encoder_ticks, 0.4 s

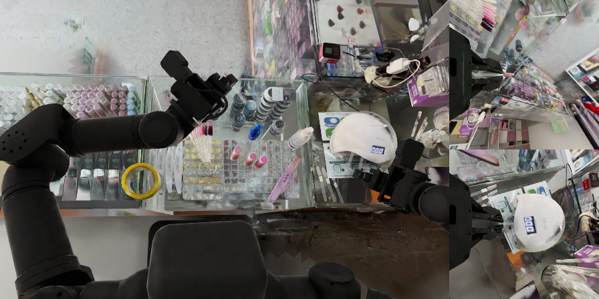R joints 155 -54 -124 -128 -134 21 -23, 285 -510 31, 32 -13 -94, -36 -93 1, 7. L joints 99 151 97 -116 152 -38 62, 536 -78 142, 57 -39 -72, 43 -61 67, 7. Camera 146 3 860, 25 -9 -96, -1 -100 9
3807,1439,634,592,518,2290,1789,7,3173,3769,3148,734,3775,1614,2756,7

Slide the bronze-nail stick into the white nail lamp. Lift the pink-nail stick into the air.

3853,1367,571,675,516,2325,1774,0,3173,3769,3148,734,3775,1614,2756,0
